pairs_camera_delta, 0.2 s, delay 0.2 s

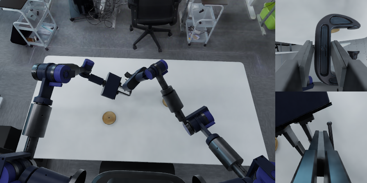R -65 -59 1174, -40 8 91, 63 -70 34, 0. L -62 11 1244, 85 37 36, 25 -91 33, 23. Camera 1236, 1 -44 -90

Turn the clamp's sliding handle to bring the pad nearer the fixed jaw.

R: position x=+8 y=-14 z=+5 rotation rx=+0.1 ry=-0.1 rz=-0.3 | L: rotation rx=-0.1 ry=+0.0 rz=+0.0 grip=-23
